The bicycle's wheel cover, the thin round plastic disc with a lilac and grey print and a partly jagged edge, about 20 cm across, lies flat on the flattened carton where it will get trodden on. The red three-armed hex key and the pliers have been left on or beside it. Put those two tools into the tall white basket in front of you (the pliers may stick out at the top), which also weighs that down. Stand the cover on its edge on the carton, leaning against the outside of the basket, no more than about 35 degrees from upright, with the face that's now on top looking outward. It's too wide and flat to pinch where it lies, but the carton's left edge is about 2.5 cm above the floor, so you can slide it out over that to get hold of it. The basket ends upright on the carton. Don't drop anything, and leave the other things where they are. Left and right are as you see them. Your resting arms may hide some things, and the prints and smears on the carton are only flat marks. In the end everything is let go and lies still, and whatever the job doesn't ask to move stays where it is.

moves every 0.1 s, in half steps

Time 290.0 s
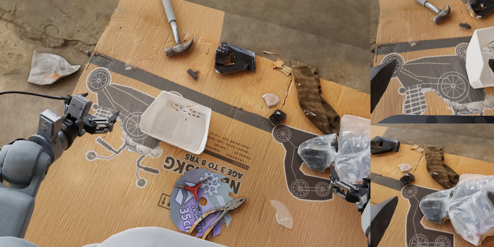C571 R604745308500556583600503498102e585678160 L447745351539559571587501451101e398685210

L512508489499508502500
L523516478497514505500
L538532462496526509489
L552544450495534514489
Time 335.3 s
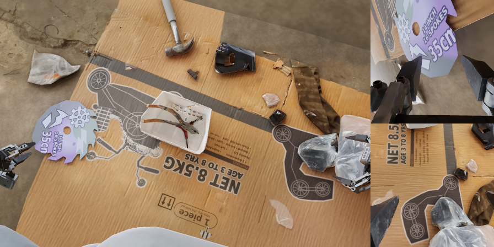C571 R593738311447575539539481590100e626655194 L383789331549565558452575455046e374652274

L503502497
hold
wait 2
L511516502502494500500
L518528506502488500500
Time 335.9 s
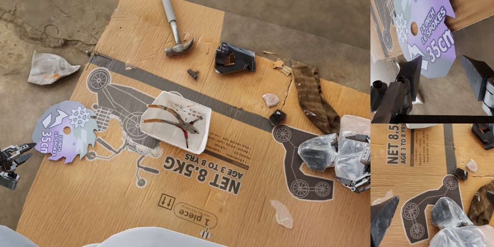C571 R593738311447575539539481590100e626655194 L384791331547565559453576454046e375653274

L517522502500492498500
L511514510
L506516515
L510516516
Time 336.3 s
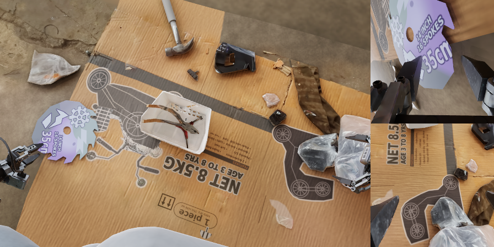C571 R593738311447575539539481590100e626655194 L387795332547565560455576453046e377657275

L502508510502498501500
L498506511
L502508510
L505508513
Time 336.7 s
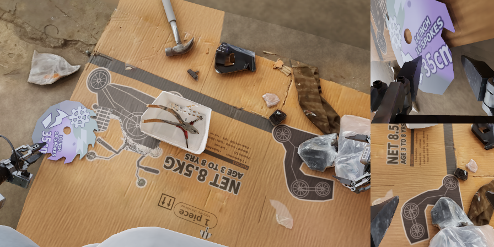C571 R593738311447575539539481590100e626655194 L388797333546565561455576453046e378659275

L503508514
L501508514
L500504508500500500460
L497500505500500500460
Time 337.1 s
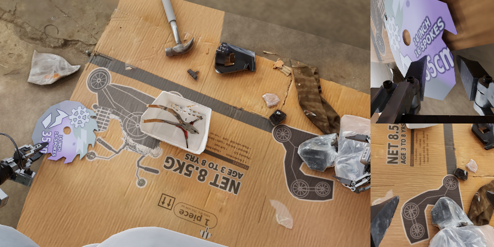C571 R593738311447575539539481590100e626655194 L389798335546565561455576453027e380661275

L495498503502498500465
L496500501500498502481
L498502500500500502482
L498502500500500500482
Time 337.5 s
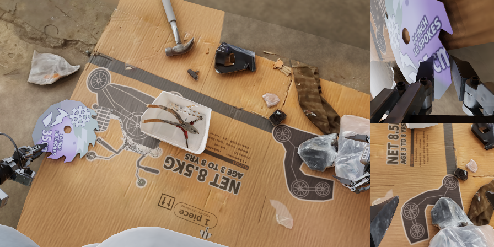C571 R593738311447575539539481590100e626655194 L389798335546564561456576453019e379661275

hold
hold
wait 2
L498484500
L498468500
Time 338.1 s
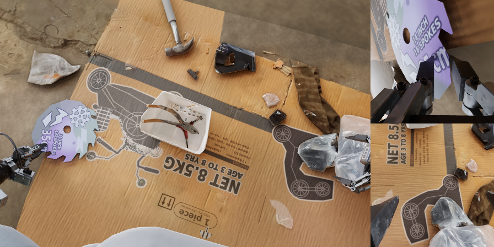C571 R593738311447575539539481590100e626655194 L389796335546564561455576453018e378658275

L500442500
L504428501500500500484
L519410502500500498485
L532400505499500496487
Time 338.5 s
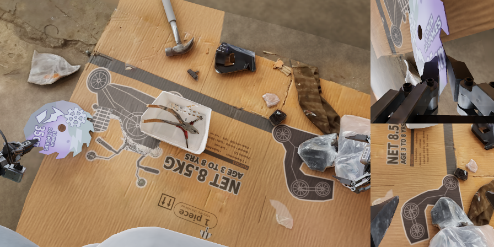C571 R593738311447575539539481590100e626655194 L388781335544566561454575453009e370642274

L547408507501500496490
L556422509501500496493
L553442508
L541456507
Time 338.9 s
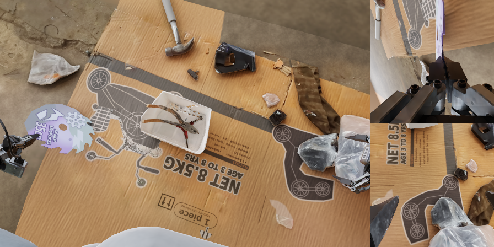C571 R593738311447575539539481590100e626655194 L395768335545566560455575452002e365628269

L526474506
L513484511
L508492508
L506492509
L506492509
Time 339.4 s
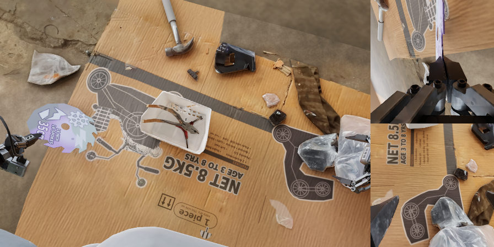C571 R593738311447575539539481590100e626655194 L397767335545566560455575452001e365626268

L506492509
L503494505
L502496501
L500498502
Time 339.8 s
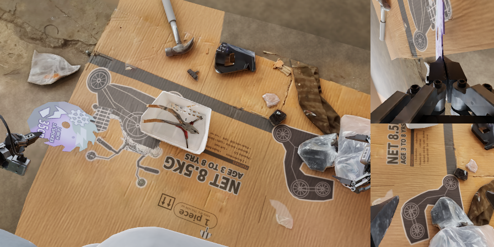C571 R593738311447575539539481590100e626655194 L397766336545565561455576452001e365626268

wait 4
L515494513498500500499
L531486525497498503499
L563470548494496501499
L583462560490494500499
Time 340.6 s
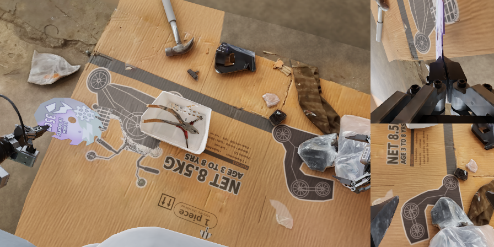C571 R593738311447575539539481590100e626655194 L404763342542569558454572448001e364624268

L601450578490492500499
L607446583490492500499
L614442586490492500499
L613444584488492501499
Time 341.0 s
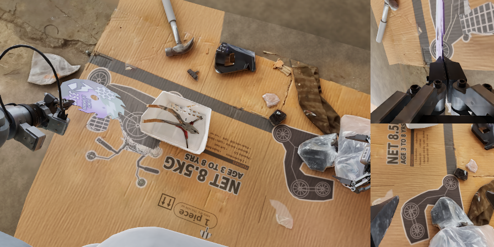C571 R593738311447575539539481590100e626655194 L423755357536576554456565438001e365624270

L615444583488494501499
L611446584488494503499
L613448582488492503499
L615450577488492501499e545550565
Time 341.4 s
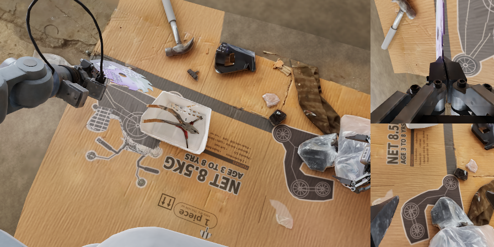C571 R593738311447575539539481590100e626655194 L446745373531583547458556429001e372631281

L621464557486492503499e554556569
L625478540486490503499
L634500502484490502499
L633508488484490504499
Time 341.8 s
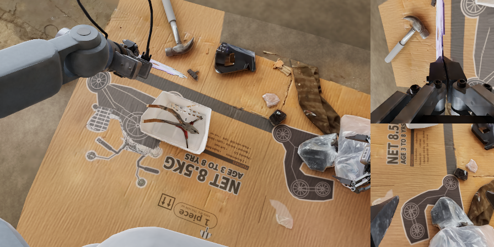C571 R593738311447575539539481590100e626655194 L471742378525588540462547420001e385641296

L627522465484492504499
L623528456486492503499
L597536452486494503499e574552531
L581534453488496503499e565550521
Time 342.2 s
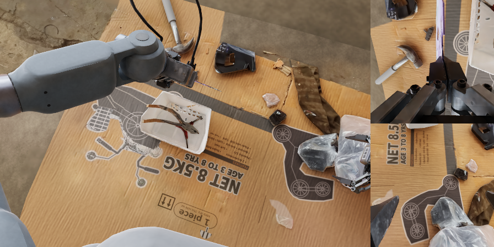C571 R593738311447575539539481590100e626655194 L495747369521592533465539415001e400650306

L533540459492496502499
L503542460
L488530474
L494514485
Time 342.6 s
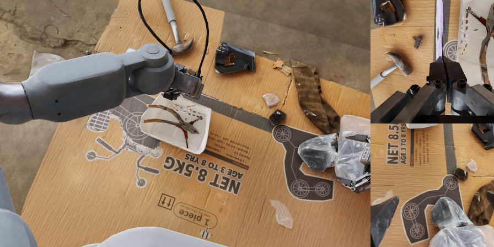C571 R593738311447575539539481590100e626655194 L497753364521593531466537413001e403654305

L499504494
L499504496
L499504496
L499504494
L499502496
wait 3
L497512495
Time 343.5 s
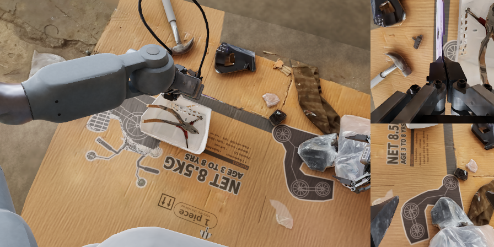C571 R593738311447575539539481590100e626655194 L497753364521593531466537413001e403654305

L495518489499498502499
L493518489
L498514492
L499516494
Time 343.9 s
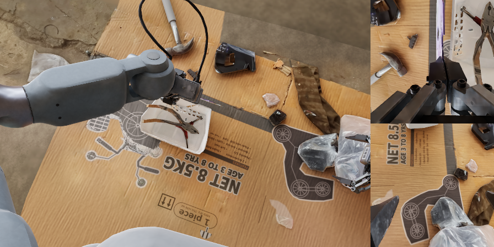C571 R593738311447575539539481590100e626655194 L496756362519593531466536413001e403655305

L497516495
L499512496
L499510496
L499512496
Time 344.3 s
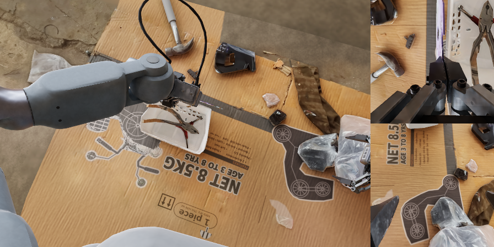C571 R593738311447575539539481590100e626655194 L495758361519593531466536413001e403656304

L500510498498500500526e502514493
L500506500498498500526e502512493
L504500501500498498520
L502500500500500500506
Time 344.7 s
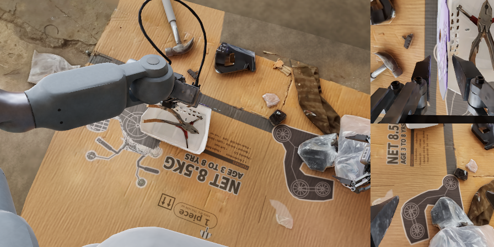C571 R593738311447575539539481590100e626655194 L495759361519593530467535413026e403658303

hold
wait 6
L497482497
L494466491
L492448485
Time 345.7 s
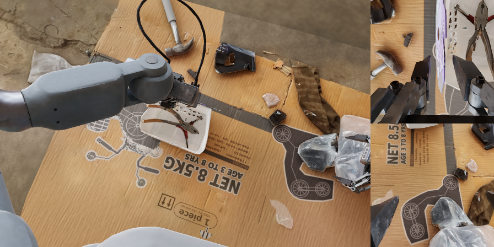C571 R593738311447575539539481590100e626655194 L494756359518594530466534412026e400656303

L491438482
L473426484501500498528
L455420484501500498528e441466471
L442424489501500498540e440466463
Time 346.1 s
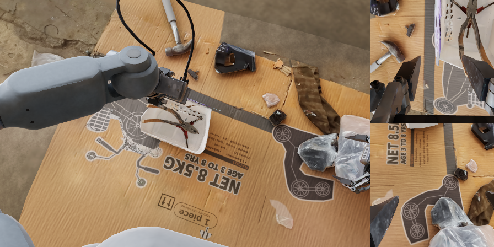C571 R593738311447575539539481590100e626655194 L486742356518594530467535412054e392649299

L446432490501502498537
L456452488500502500540
L469460493500502498527
L487476497500502498514
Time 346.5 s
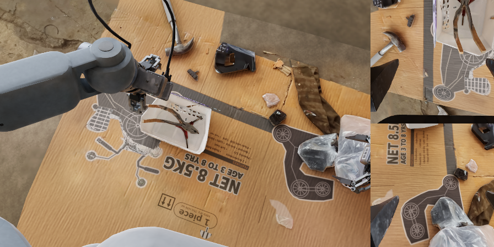C571 R593738311447575539539481590100e626655194 L477733355519594530467535412099e384643294

L496490501
L503498497
hold
hold
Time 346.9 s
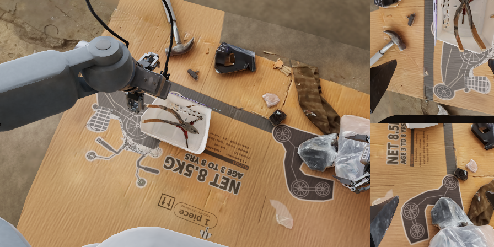C571 R593738311447575539539481590100e626655194 L477732355519594530466535412101e383643294

hold
hold
hold
hold
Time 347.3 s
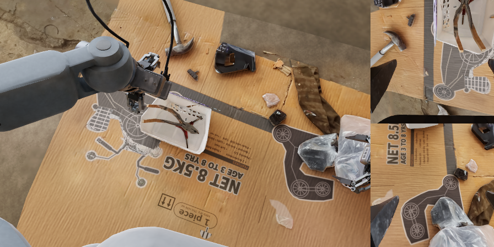C571 R593738311447575539539481590100e626655194 L477732354519594530466535413101e383643294

hold
hold
hold
hold
